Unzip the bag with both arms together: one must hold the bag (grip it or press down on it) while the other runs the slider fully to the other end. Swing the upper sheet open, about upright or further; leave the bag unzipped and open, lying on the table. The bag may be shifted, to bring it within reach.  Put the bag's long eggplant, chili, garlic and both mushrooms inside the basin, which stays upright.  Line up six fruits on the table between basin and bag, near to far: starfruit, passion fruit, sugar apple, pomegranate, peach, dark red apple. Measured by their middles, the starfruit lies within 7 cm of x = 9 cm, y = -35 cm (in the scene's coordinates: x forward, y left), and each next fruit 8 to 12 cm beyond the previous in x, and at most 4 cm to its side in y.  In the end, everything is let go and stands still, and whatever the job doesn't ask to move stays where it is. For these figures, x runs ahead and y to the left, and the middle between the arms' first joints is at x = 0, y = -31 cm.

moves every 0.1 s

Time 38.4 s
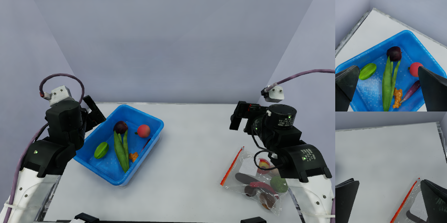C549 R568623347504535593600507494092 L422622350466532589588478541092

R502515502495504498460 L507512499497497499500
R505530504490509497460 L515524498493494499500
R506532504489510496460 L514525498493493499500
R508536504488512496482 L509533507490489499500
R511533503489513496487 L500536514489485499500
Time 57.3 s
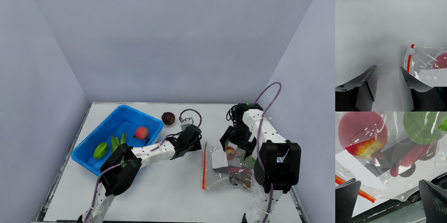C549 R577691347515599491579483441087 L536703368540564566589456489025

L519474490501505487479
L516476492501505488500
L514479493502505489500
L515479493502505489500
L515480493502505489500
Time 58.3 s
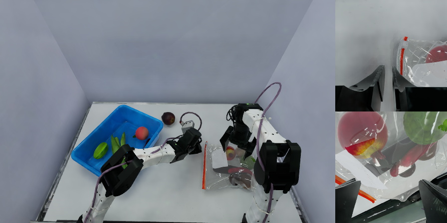C549 R577691347515599491579483441087 L539705365546562563585449488014

L511479496502504493500
L510479496502504493500
L509480497502503494500
L507482497502502495500
L504485499502501496500
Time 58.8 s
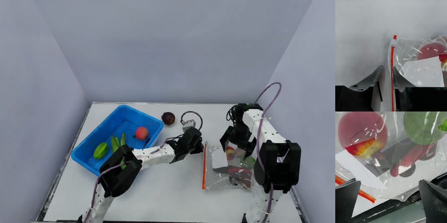C549 R577691347515599491579483441087 L541701364551559563582445484014

L502492500
hold
L498505501
L498507500
L498506500
L498506500
L498506500
L498506500
L498506500
L498505500
L499505500
L499504500
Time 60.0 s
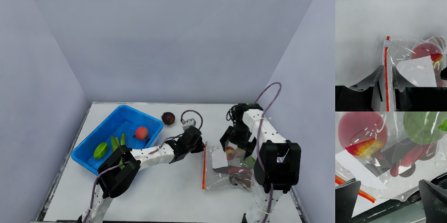C549 R577691347515599491579483441087 L542698364553557563581443483014

R499502493 L503506512500500502492
R498504486 L507509523501499503492
R498508487 L511511534502499503495
R498507495 L514510541503498504500
R498507504505500500500 L509512534503499504500
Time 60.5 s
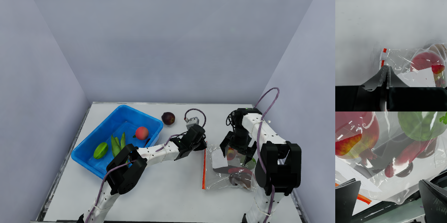C549 R577695342515598487579480441087 L547702370552557563581444484003

R498510506505500500500 L506512525503499504500
R498512506504500500500 L504514514502499503500
R498517506503500500500 L506514509502500503500
R498516505 L505509508503500502500
R499515504 L504510507502500503500
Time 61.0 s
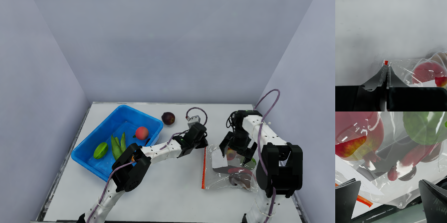C549 R576697342513599491579484440087 L549704373551557564582445484003

R500513503 L503509503502499502500
R501513502 L504508500503499501500
R501512502 L503507492502499499500
R501512502 L502507484502499497500
R502512502 L501506475501499497500
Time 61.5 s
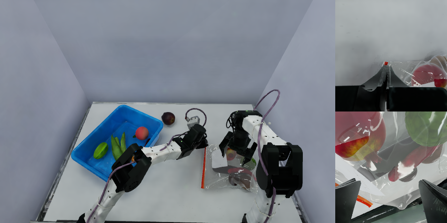C549 R576697343513599491579485440087 L548704373551553567580443484003

R502512502 L499506467499500498500
R502512502 L500504464
R502512502 L501501462497503498500
R502512502 L502501459497504499500
R502511502 L502502456496505499500
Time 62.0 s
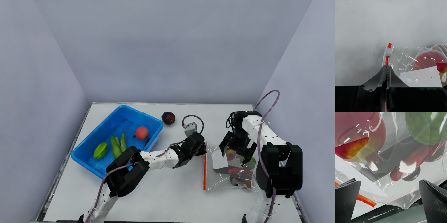C549 R576697343513599491579485440087 L545705365551552569579441486003

R502510502 L502504456495506499500
R502510502 L502505456493507500500
R502510502 L501506456493507500500
R502510502 L501505457493507500500
R502510502 L500506455493508500500
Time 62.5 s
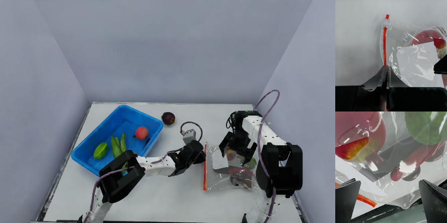C549 R576697342513599491579485441087 L544705354554553566578438486003

R502510502 L499508455493509501500
R502510502 L489504469493508503500
R502510502 L480500483493508505500
R501510502 L477502495493505509500
R502510502 L475505504494502512500
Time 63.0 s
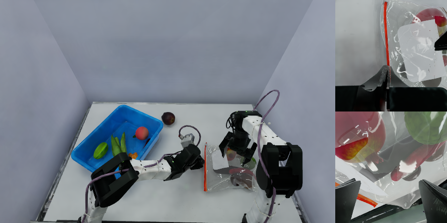C549 R576697342513599491579484441087 L540705346556558559578439486003

R502510502 L478506511496499514500
R502510502 L485501514497498514500
R501510502 L494494516499498513500
R502510502 L499493518500498513500
R502510502 L495503518499497515500
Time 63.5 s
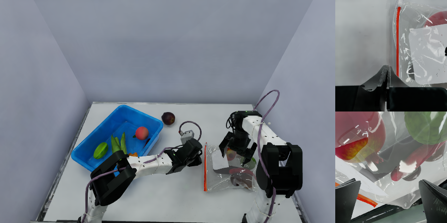C549 R576697342513599491579484441087 L538704349548567557585448490003

R502510502 L491515516498496517500
R501510502 L488519514497496518500
R502510502 L488516515497496518500
R502510502 L489512516498497517500
R502510502 L490509517498497517500
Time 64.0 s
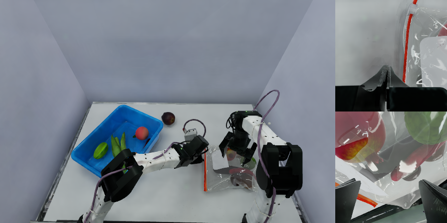C549 R576697342513599491579484441087 L538708352535575555592461495003

R502510502 L490508516499497515500
R502510502 L491508516499497513500
R501510502 L491508515500497512500
R502510502 L493504514501498508500
R502510502 L496501514502499505500
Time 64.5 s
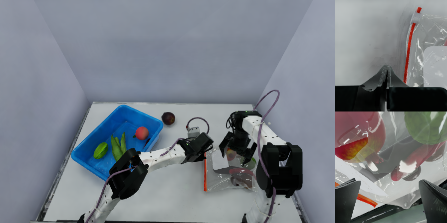C549 R576697342513599491579484441087 L538709354528579554595469497003

R501510502 L495500512502499504500
R501510502 L496499512503499503500
R502510502 L496500512503499503500
R502510502 L495501512503499503500
R502510502 L495501512503499503500
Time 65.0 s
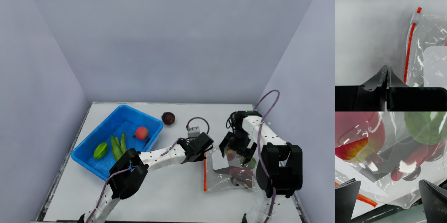C549 R576697342513599491579484441087 L538709354527579555595469497003

R501510502 L495501512503499503500
R502510502 L496501511502499503500
R502510502 L498500508
R502510502 L499499504
R502510502
